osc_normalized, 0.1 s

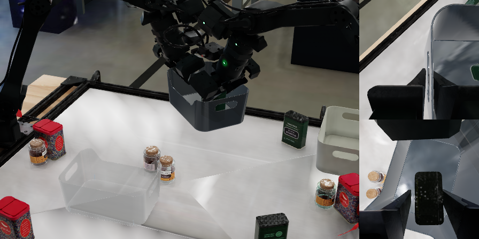R 139 -43 161, 20 39 -90, 89 -46 -1, 44. L 229 56 147, 23 -29 -93, -70 -72 6, 2. Camera -969 -361 762, 81 30 -50, 34 -94 0

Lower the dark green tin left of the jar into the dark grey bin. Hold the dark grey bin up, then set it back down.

[0.000, 0.000, 0.000, 0.000, 0.000, 0.000, -0.12, 0.000, 0.000, 0.000, 0.000, 0.000, 0.000, 1.00]
